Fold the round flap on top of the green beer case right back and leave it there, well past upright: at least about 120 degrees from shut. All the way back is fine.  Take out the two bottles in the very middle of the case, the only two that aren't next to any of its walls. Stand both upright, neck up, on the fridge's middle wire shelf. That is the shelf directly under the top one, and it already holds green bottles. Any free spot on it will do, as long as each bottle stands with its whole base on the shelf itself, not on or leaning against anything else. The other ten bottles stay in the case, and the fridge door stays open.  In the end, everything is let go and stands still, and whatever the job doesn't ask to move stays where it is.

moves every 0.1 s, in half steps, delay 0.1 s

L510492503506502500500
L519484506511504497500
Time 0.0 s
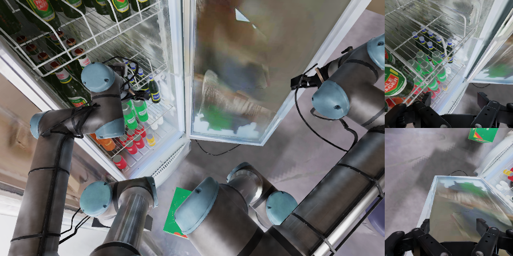C559 R602636373502589546400499506088 L443663381501588548600501496088

L542462513527510494500
L561446519538516491500
L577430523547520489500
L589422525554524487500
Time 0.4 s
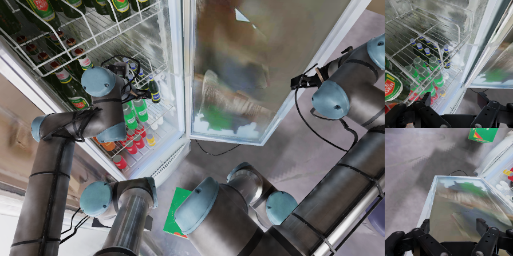C559 R602636373502589546400499506088 L447659382505583556600500492088

L592416526558524488500
L597414525560526487500
L597412525560526487500
L599412526560526487500
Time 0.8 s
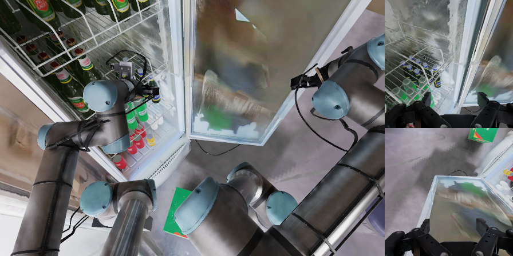C559 R602636373502589546400499506088 L459648386516564575598498481088

L597412523560526487500
L597414523560526487500
L584426519552522489500
L571438515543518490500
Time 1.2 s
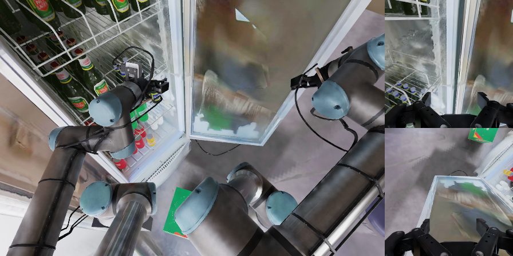C559 R602636373502589546400499506088 L469639389526545585596499471088

L548458508529512494500
L530476505518508495500
L516488503509504497500
L508494500
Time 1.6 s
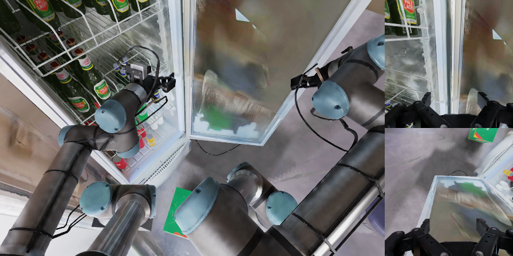C559 R602636373502589546400499506088 L476632391533531589594500465088

L504498499
hold
hold
hold
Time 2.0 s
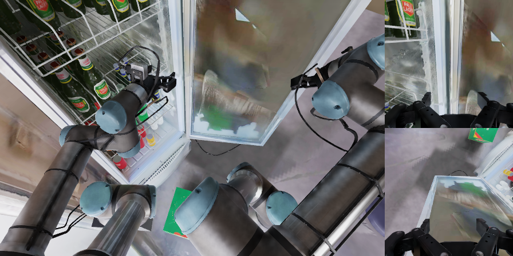C559 R602636373502589546400499506088 L476632391533530589594500465088

R495508503
R479528506494500505500
R454560513489498509500
R426600517481498515500
R392638517472498517500
R361672510466498517500
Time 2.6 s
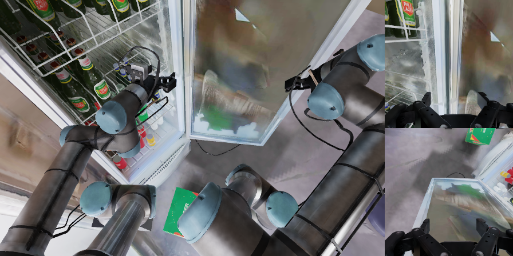C559 R597642375498590543400496506088 L476632391534530589594500465088

R332698495460498515500
R364660492467498511500
R351670473465498506500
R343678452462496501500
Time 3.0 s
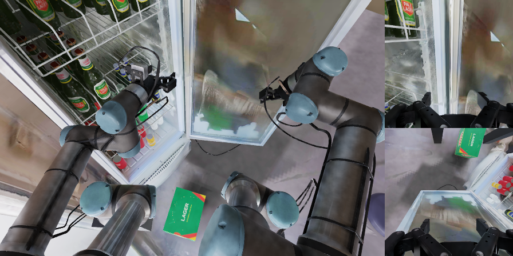C559 R578665375491596528401489506088 L476632391534530589594500465088

R329692429459496496500
R365652436468496494500
R370652420469496491500
R381642409472496487500
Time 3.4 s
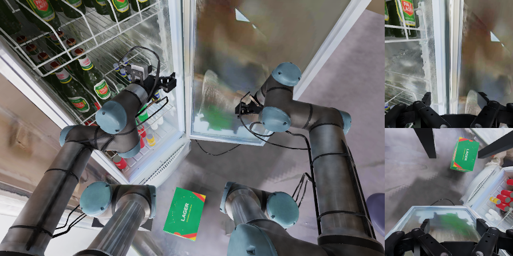C559 R561683369492599514401491506088 L476632391534530589594500465088

R390638402475496486500
R406622404479498485500
R432594423485498487500
R456562447490498491500
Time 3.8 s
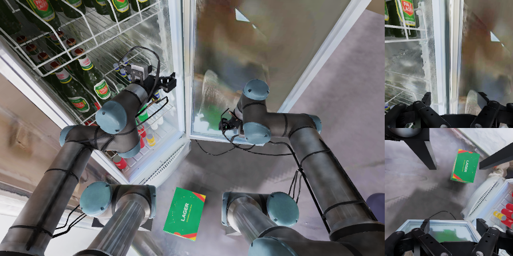C559 R548700359496600504400496505088 L476632391534530589594500465088

R476536468494498494500
R489518482
R494510492
R497504495
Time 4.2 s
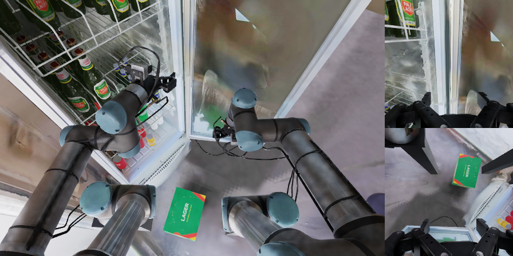C559 R544705354500600500400499504088 L476632391534531589594500465088

hold
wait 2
R499504502
R493510508498502501500
R485520521
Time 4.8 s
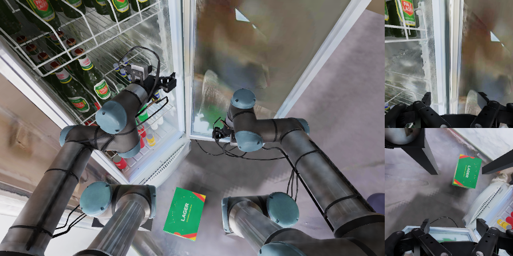C559 R543706353500600500400500504088 L476632391534531589594500465088

R472534536494502505500
R460548550492504506500
R445566563489504507500
R432588573487506509500
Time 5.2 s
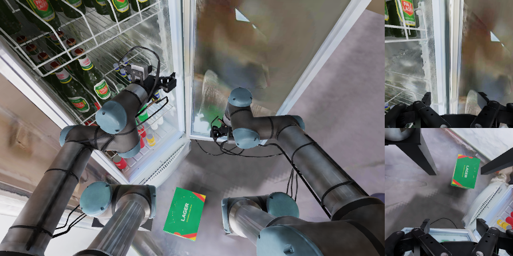C559 R541709356499600497400499505088 L476632391534531589594500465088

R420610578485506508500
R409636579483506509500
R398662573481508509500
R390688565479508508500
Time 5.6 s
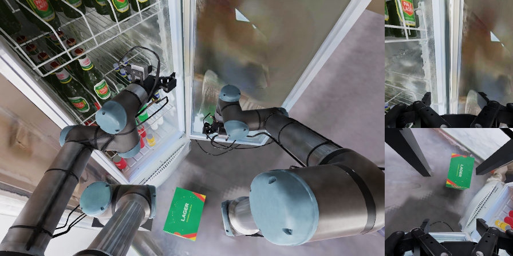C559 R532722365495599491400496508088 L476632391534531589594500465088

R384714550476508509500
R381738533475510507500
R409688518481508507500
R410704500480508504500
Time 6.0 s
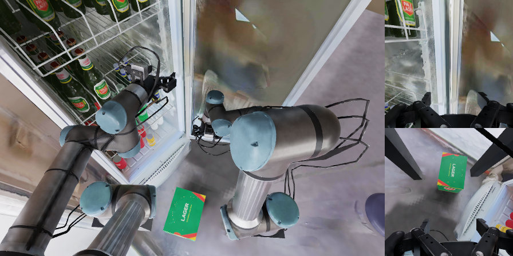C559 R517750372491598480401493512088 L476632391534531589594500465088

R412720481480508504500
R408750457476508503500
R428702461480508502500
R431716439480508502500
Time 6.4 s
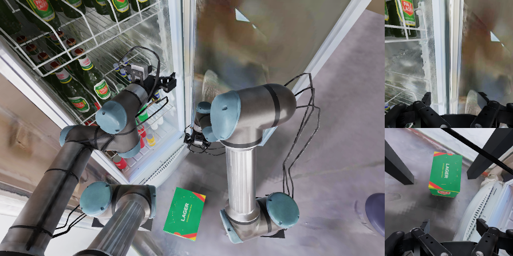C559 R508772371489596473402493516088 L476632391534531589594500465088

R437724418479508500500
R440744394477508499500
R455694409482506499500
R463696395482506499500
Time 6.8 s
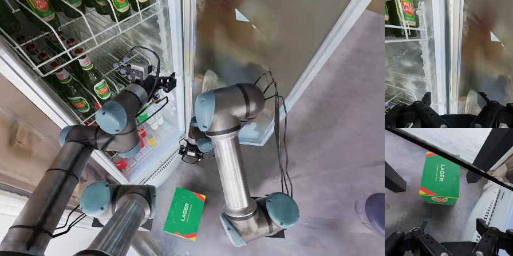C559 R500799362488593465402494520088 L476632391534531589594500465088

R472694381482508499500
R478698366482508499500
R487694358482508499500
R493676358484506497500
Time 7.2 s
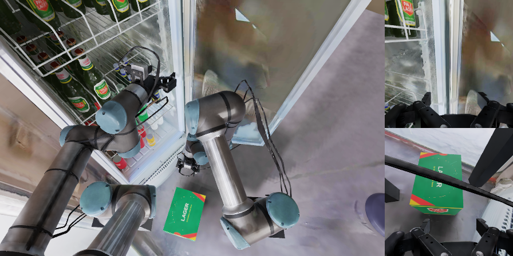C559 R496822348487590459403497523088 L476632391534531589594500465088

R500652370486506498500
R504620390488504498500
R504586420490504497500
R504554447494502498500
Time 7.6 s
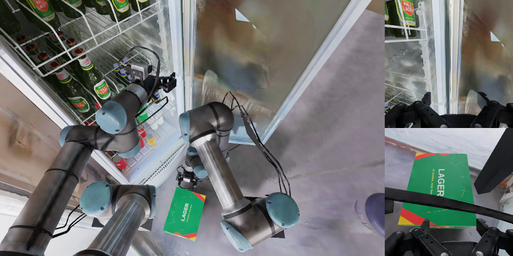C559 R496841332487587453403499525088 L476632391534531589594500465088

R501532471
R500516485
R500508494
R499504498
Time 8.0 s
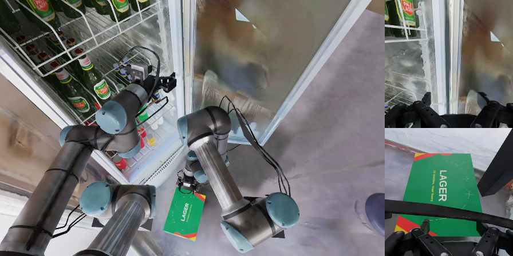C559 R496846327487587452403500526088 L476632391534531589594500465088

hold
hold
hold
R496508499499500502460
R494516498499500502460
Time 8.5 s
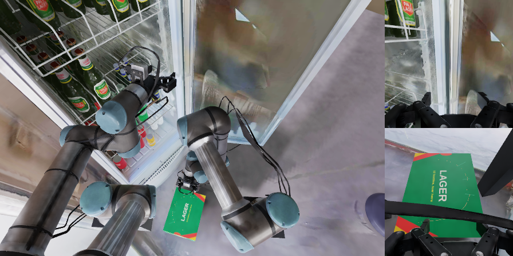C559 R496846327487587452403500526088 L476632391534531589594500465088

R494516498499500502460
R493520496
R494522494500500500460
R492524493500500500460
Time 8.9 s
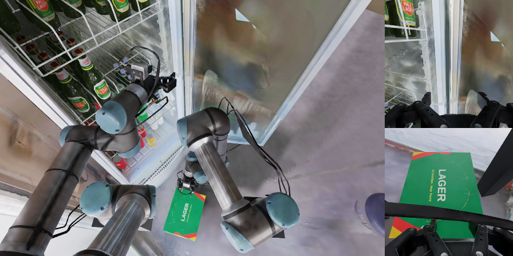C559 R495848327487586452403500526056 L476632391534531589594500465088

R492528493500500500460
R490528493500500500460
R490530493500500500460
R492524493500500500469
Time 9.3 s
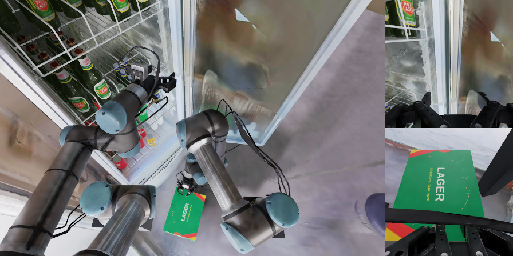C559 R494852326487586452403500526024 L476632391534531589594500465088

R494522492500500500484
R497520491500500500492
R497520491500500500495
R497520489
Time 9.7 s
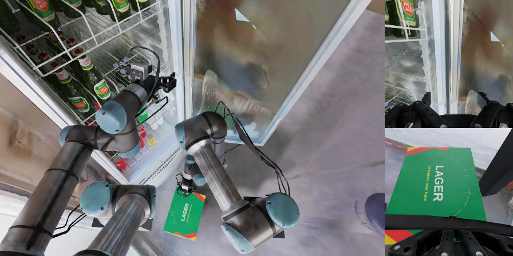C559 R493855325487586452403500526001 L476632391534531589594500465088

R499518491
R499516491
R499516491
R498514493
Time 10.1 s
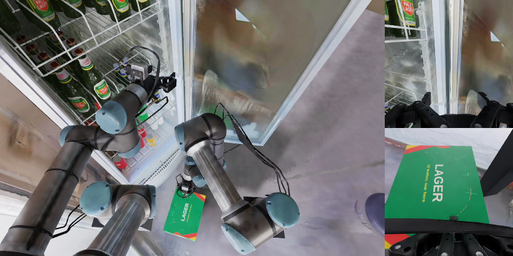C559 R493857324487586452403500526000 L476632391534531589594500465088

R498512493
R500510494
R500510494
R499508496
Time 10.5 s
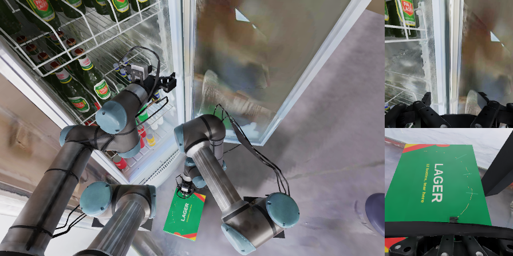C559 R493859323487586452403500526000 L476632391534531589594500465088

R499508496
R499506498
R499506498
R499506498
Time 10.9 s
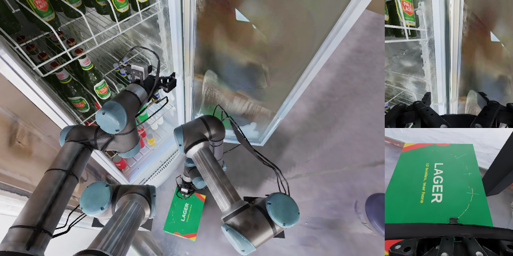C559 R492859322487586452403500526000 L476632391534531589594500465088

R499506496
R499506496
R499506496
R501506496
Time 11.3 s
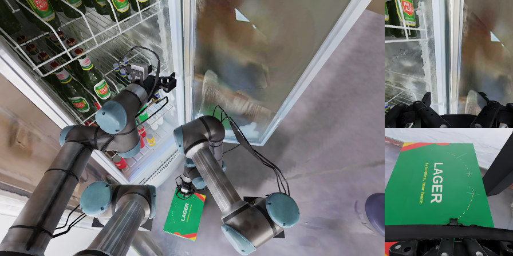C559 R492860322487586452403500526000 L476632391534531589594500465088

R501506496
R501508496
R499506498
R501504498
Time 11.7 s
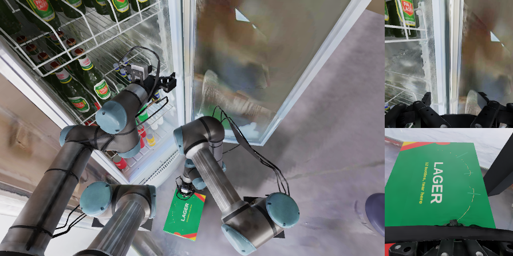C559 R492861321487586452403500526000 L476632391534531589594500465088

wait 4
R500488500
R502476501
R502458499
R501444502
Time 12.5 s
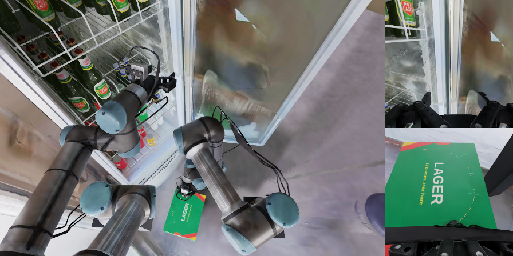C559 R492861321487586451403500526000 L476632391534531589594500465088

R508432500
R515424498
R525422495
R533420493
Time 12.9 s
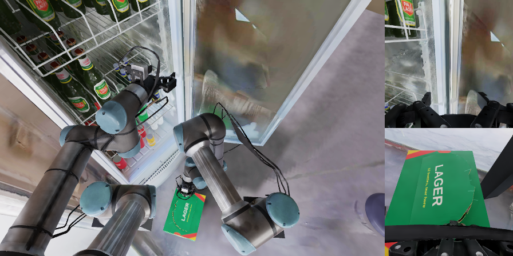C559 R493853320487586451403500526000 L476632391534531589594500465088

R546426485
R554432479
R556446475
R552458474
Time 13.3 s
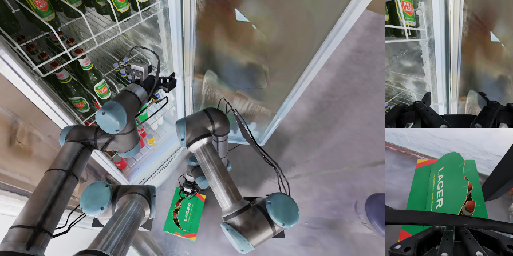C559 R498845319487586451403500526000 L476632391534531589594500465088

R546468474
R543476475
R541478477
R533484481
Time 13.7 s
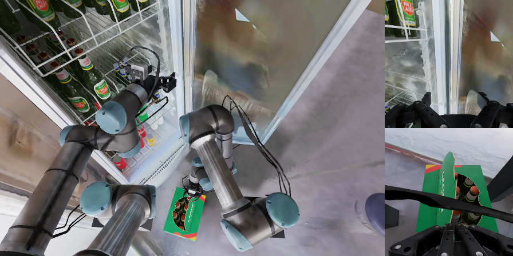C559 R504841315487586451403500526000 L476632391534530589594500465088

R533488481
R533494481
R537498480
R541502477
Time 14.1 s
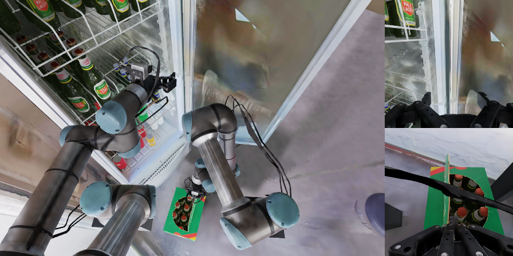C559 R508839313486586452403499526000 L476632391534530589594500465088

R543504475
R540504479
R540508479
R539512481
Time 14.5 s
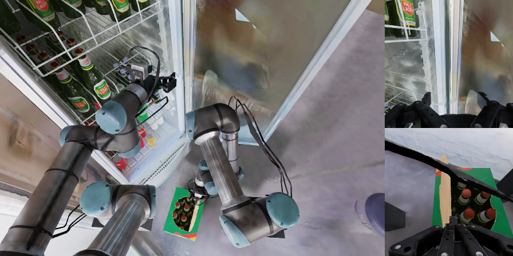C559 R513839310486586452403499526000 L476632391534530589594500465088

R539514481
R541518481
R541518481
R534514485
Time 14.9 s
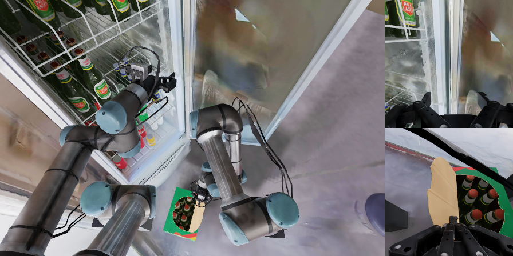C559 R518841308486586452403499526000 L476632391534530589594500465088

R532518485
R531520487
R534524485
R534526485
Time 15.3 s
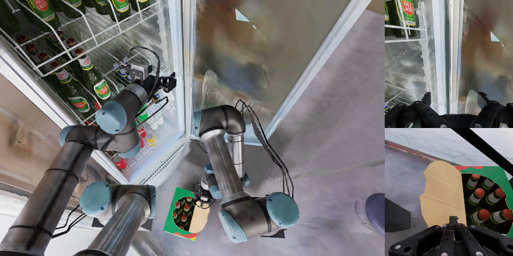C559 R522843307486586452403499526000 L476632391534530589594500465088

R533526487
R530526490
R518516495
R506504500
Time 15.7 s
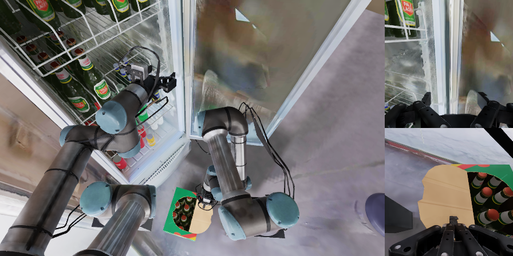C559 R525846305486586451403500526000 L476632391534530589594500465088

R473470506
R443440510
R433434515502500499526
R434440518504502499526
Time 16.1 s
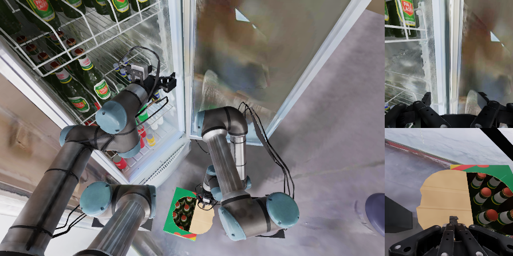C559 R523844305487586452403500526000 L476632391534530589594500465088

R444454519505502497526
R450464518505504497526
R456470520505506497517
R458474521505506497500
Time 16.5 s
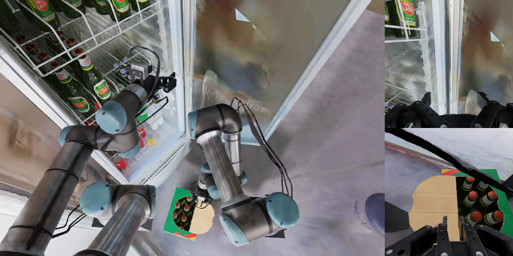C559 R516838308487588454404500527027 L476632391534530589594500465088

R461476519504506499500
R463476520506506500526
R463478518506504500526
R465480519506504500526
